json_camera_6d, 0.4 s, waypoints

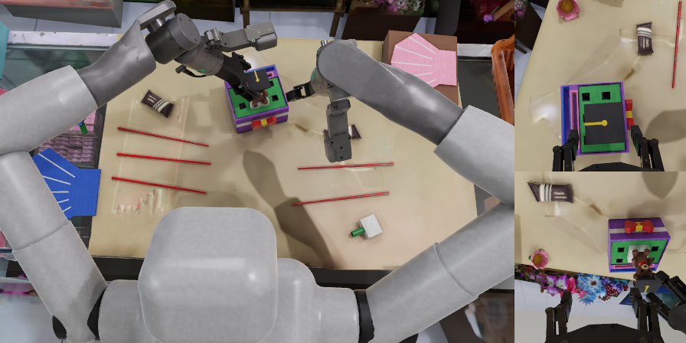R 110 -159 892, -6 -6 100, -97 25 -5, 71. L -15 -198 971, 51 10 85, 27 92 -27, 65. Camera 1040, -1 -31 -95
{"right": {"position": [0.110, -0.159, 0.892], "rotation": [0.248, 0.966, 0.071, -0.967, 0.252, -0.048], "gripper": 0.071}, "left": {"position": [-0.015, -0.198, 0.971], "rotation": [0.814, -0.369, -0.448, 0.271, 0.924, -0.269], "gripper": 0.065}}

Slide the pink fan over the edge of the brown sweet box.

{"right": {"position": [0.110, -0.159, 0.892], "rotation": [0.248, 0.966, 0.071, -0.967, 0.252, -0.048], "gripper": 0.072}, "left": {"position": [-0.079, -0.230, 0.870], "rotation": [0.622, -0.481, -0.618, 0.390, 0.875, -0.288], "gripper": 0.066}}
